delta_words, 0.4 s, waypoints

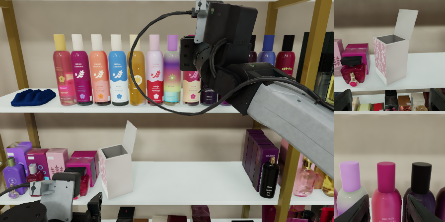R 74 19 549, -5 -17 98, 100 -1 5, 38. L -183 326 390, 4 5 100, 100 -1 -4, 75. Camera 498, 0 32 95, 100 0 0

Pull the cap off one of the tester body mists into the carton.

R up 15 away 30 tipaway 0 open 1 L right 8 near 2 tipnear 1 cw 8 tipright 1 close 1
